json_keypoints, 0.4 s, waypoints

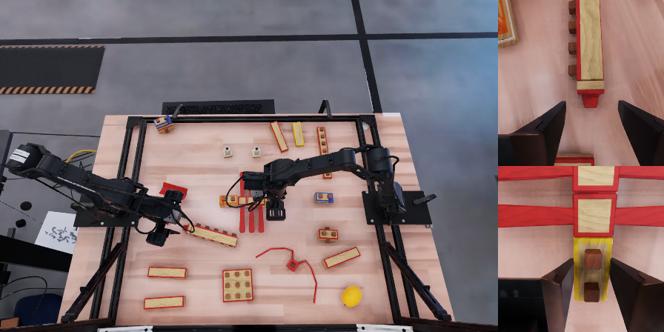R 23 -73 31, 0 2 -100, 100 0 0, 31. L -66 244 57, -13 -48 -87, -96 28 -1, 50. Camera -301 15 1024, 42 0 -91, -1 -100 0
{"right": {"points": [23.4, -75.5, 150.8, -2.4, -73.3, 30.9, 48.6, -73.5, 30.8]}, "left": {"points": [-50.0, 300.8, 161.8, -99.8, 253.7, 57.2, -32.1, 234.0, 57.6]}}

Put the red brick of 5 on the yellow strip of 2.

{"right": {"points": [16.7, -83.8, 194.4, -14.3, -78.4, 73.5, 54.3, -70.0, 76.1]}, "left": {"points": [-50.1, 300.7, 162.0, -99.7, 253.4, 57.4, -32.5, 233.9, 57.8]}}
